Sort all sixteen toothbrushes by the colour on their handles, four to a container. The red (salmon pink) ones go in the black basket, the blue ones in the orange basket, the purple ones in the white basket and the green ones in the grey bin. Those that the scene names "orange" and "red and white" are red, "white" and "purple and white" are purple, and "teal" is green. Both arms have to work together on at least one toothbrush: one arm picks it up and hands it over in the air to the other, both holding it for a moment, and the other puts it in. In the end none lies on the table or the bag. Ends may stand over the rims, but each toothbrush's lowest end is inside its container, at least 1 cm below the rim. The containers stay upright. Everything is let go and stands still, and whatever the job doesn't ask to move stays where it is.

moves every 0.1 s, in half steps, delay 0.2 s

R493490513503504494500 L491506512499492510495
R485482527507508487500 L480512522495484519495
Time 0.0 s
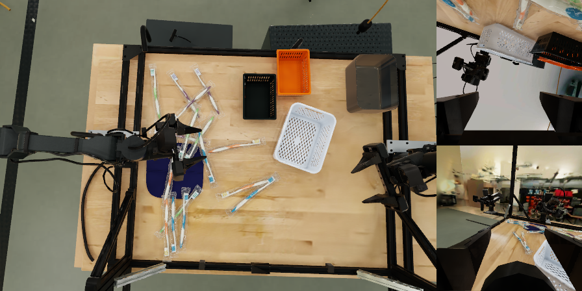C584 R588670240406496465466492594080 L485681271597522514480528594080

R471460555513514474500 L458522548486468537484
R459446578517520461500 L440528568481456552486
R452432595513522454500 L429532578473448559478
R449434597508522452500 L428528579468444557485
R452436595500522454500 L426532580461442554484
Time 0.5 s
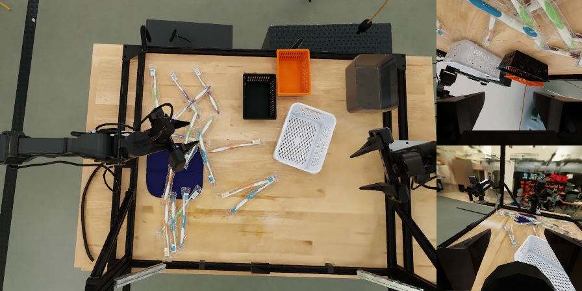C584 R582661252405519476474491596080 L475685282580550532450528582060

R457440591496520456500 L426534576455442550492
R467460569494514469500 L426532573452440545495
R479470544494508481500 L428530572449440540500
R490490519497504490500 L427532571446440535500
R497496506 L429528570445440528500
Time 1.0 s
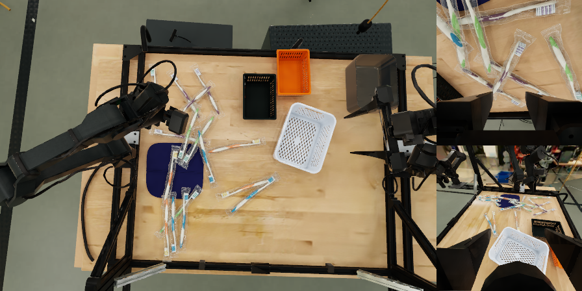C584 R571648273414551490488500599080 L457693301529590533408517535042

L445534554454452521500
L459540541463462516500
L478538519480480509500
L491530508492492502500
L497516499
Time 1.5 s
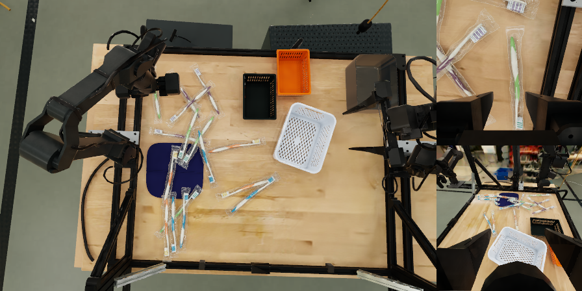C584 R570647274416553490489501599080 L443702314501600501400501490042

L500506500
hold
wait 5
L498510501
L497518504
L497536504
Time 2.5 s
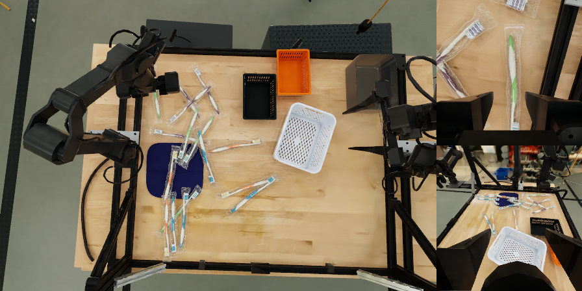C584 R570647274416553490489501599080 L442705315500600499401500488042

L497548506
L498548505
L499542503
L500530500
L500520500
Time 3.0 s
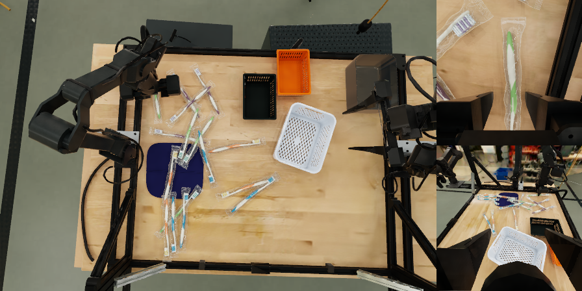C584 R570647274416553490489501599080 L442714316500600499401500488042

L500510500500500500460
L500502500500500500460
L499502498498500501472
L499496498500500500483
L500496500500500500484
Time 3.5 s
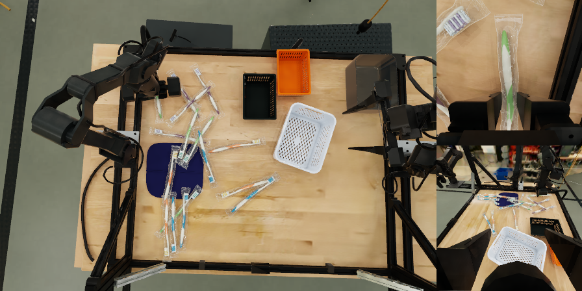C584 R570647274416553490489501599080 L441717316500600499401500488018

L499498498500500500484
L501486502
L500474500
L501450502
L499434498
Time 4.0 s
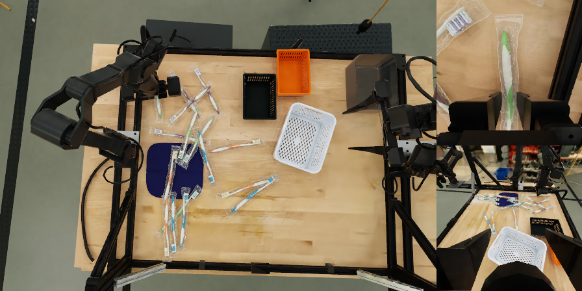C584 R570647274416553490489501599080 L442716316500600499401500488018

L500442500
L500460500
L500480500
L500492500
hold
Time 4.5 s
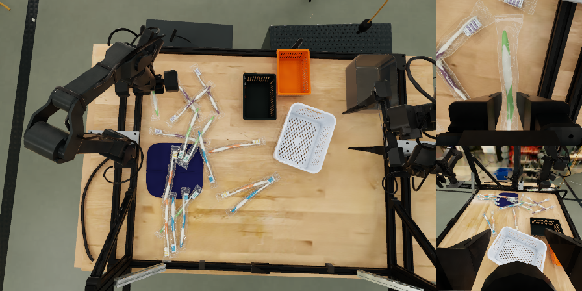C584 R570647274416553490489501599080 L441704316500600499401500488018

hold
L504488500
L509476500503502496490
L537462493514506483490
L565450489524510473490
L598448482532518459490
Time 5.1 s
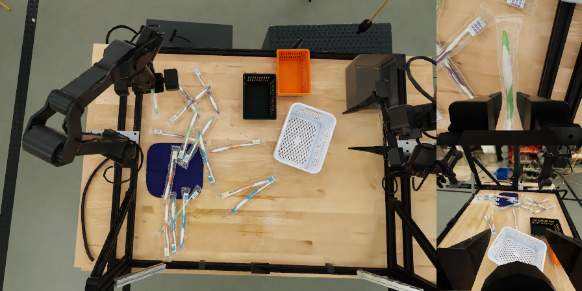C584 R570647274416553490489501599080 L443700316502600501401502490018

L615452477537522452490
R486504512490504503494 L623452475536524446490
R473508526482508508494 L626450475535528444490
R445516554462514514483 L622450476532530443490
R425522574448518518486 L624450472531534444490
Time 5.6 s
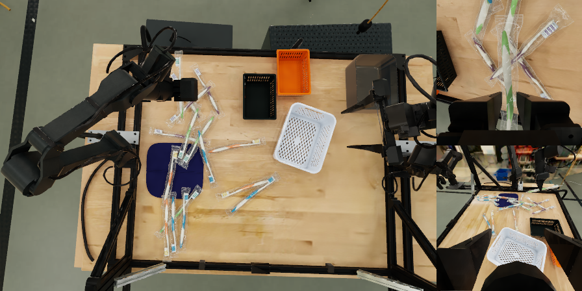C584 R569647276415551490491504599076 L469688311541588524409540511018

R409526587438518521483 L622448473528536443490
R406528589436516520490 L621448471527538441490
R406526587436512520494 L619450470525540442490
R408526586439510518500 L618452469525542442490
R416520563454506512500 L611454473524542448490
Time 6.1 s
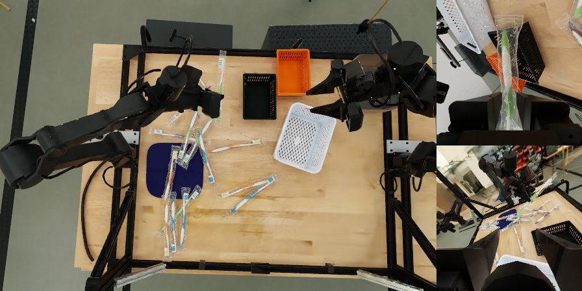C584 R549654296406531484502549587053 L500677305584549522447570548018

R421516539470502508500 L603458472521542452490
R431510511487500505500 L574468481514530464490
R439508497 L550480486510520476490
R458504494 L522492495503508489490
R472504495 L508498498
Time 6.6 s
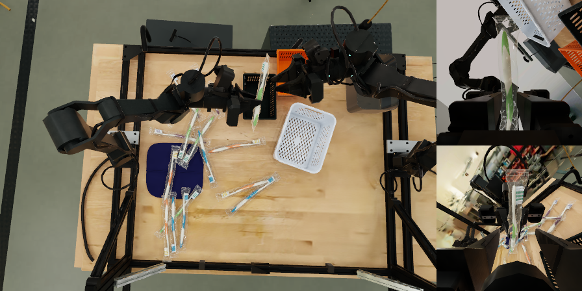C584 R529659307404518480500573569052 L525667299600509497496572569018

R487500498500500500460
R496500500500500500460
R500498500500500500461
R499500503500502500480
R499502503499502498483
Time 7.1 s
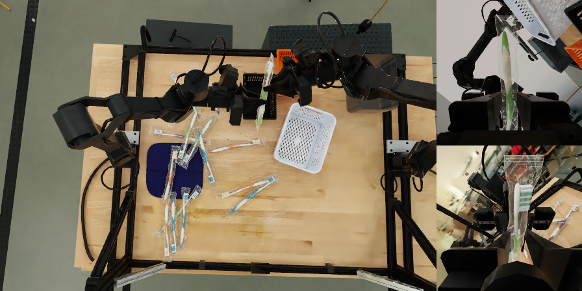C584 R524660305404518480499572569019 L527667299600506496498572569018

R500502504499502498484
R501500502500500500484
hold
hold
hold
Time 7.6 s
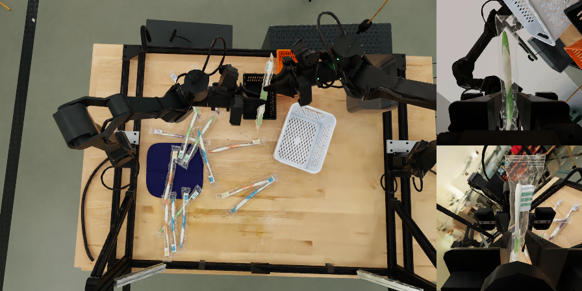C584 R524660305404518480499573569017 L527667299600506496498572569018

hold
L500500500500500500526
L500500500500500500526
L499500498500500500521
R500498496 L499502503
R498498497 L499504503
hold
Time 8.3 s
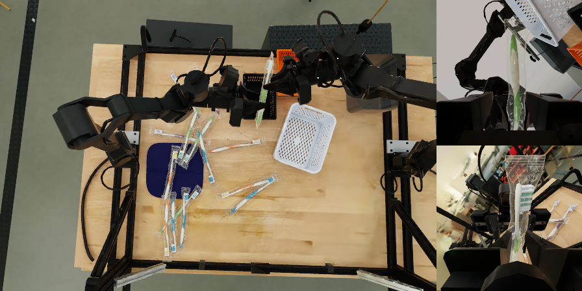C584 R524660306404519481501573569017 L527666298600506495500572569042

hold
R507498501 L487502501
R515496503 L473500501
R545502514498512492490 L451506498492500507500
R570508523495522482490 L435508490486500512500
R599520534490536469490 L439522477465498527500
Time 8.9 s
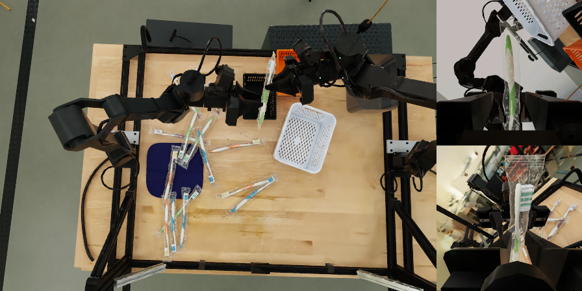C584 R527660306404519481501573568017 L523667299600506495499573569042

R616528543486546459490 L450534464449496540500
R627534546484552451490 L458542453440492552500
R630534549485552449490 L461546451438488557500
R631534546484548447490 L462546448443484562500
R631532546485546444490 L459548447448480566500
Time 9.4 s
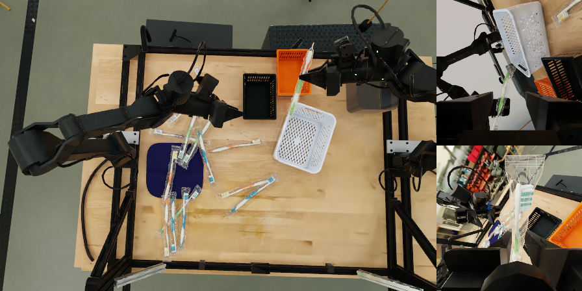C584 R553665316413548511546571553017 L509673291593535492471588538042

R633532545484544443490 L457550444454476569500
R634530547484542443490 L457550444462472572500
R635532544481536442490 L453554441474470576500
R635532541478532441490 L450556439482470579500
R629534538477528442490 L450556439495468576500
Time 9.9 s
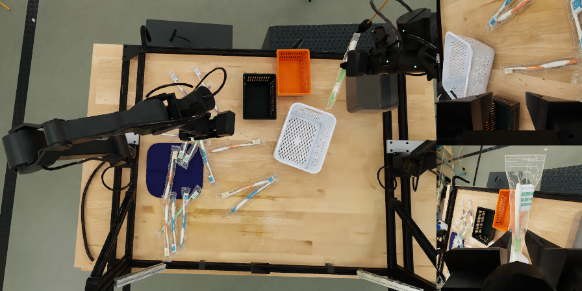C584 R586672327454585527589542518017 L498685276560578486420560495042

R621536536477524446490 L449556441506468577500
R586552523483516461490 L458556450511476560500
R554568511489510476490 L469556465514482545500
R522584499496504489490 L485544481508490523500
R508588493 L494530494503494510500
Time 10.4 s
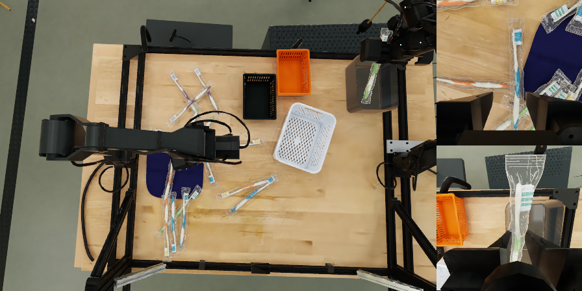C584 R614683334498599515600503496018 L486699263506600496404505473042

R499576494 L498514501
R500562496 L500504500
R501538497
R502522499
R500510500499500498514
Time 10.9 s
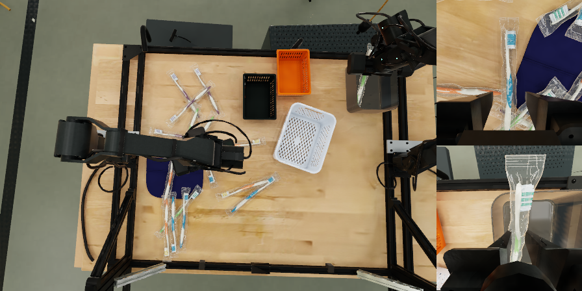C584 R615701333501599514600500496018 L485704261499600499405499470042

R500504500500500500509
R501500502500500500507
hold
hold
hold
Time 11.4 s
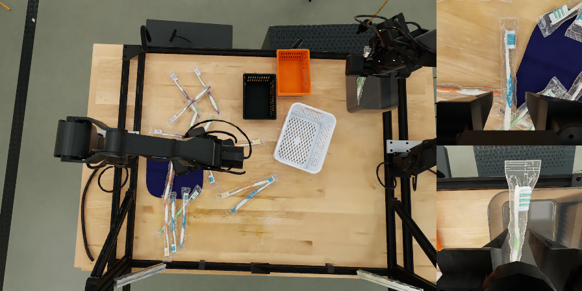C584 R615703333501599514600500495026 L485704261499600499405499470042

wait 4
R499486498 L500510500
R500472496 L500518500
R497440490501498502500 L500534500
R493416483502494503500 L503542501
R476410461509476511513 L500544500
R459414443512458518513 L500540500
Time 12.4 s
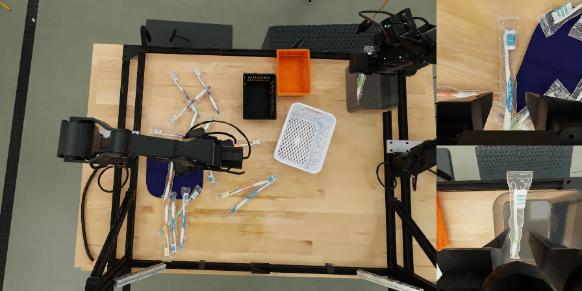C584 R615695332500599515600500496026 L485709261499600499405499470042

R438426422519438526527 L498528501
R429432409523426533520 L498518501
R423436403527420535528 L500508500500500500460
R426436404528420535518 L500504500500500500460
R426436404530422534515 L500500500500500500472
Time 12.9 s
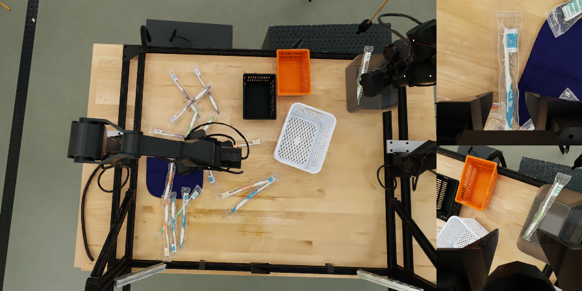C584 R602675314471593522589518542060 L485716261499600499405499470035

R426434404533424534507 L500500500500500500483
R427434403534424536500 L500500500500498500483
R430436404534424536500 L500502500500500500483
R433438409534428536500 L500488500
R438440413534432536500 L498474501
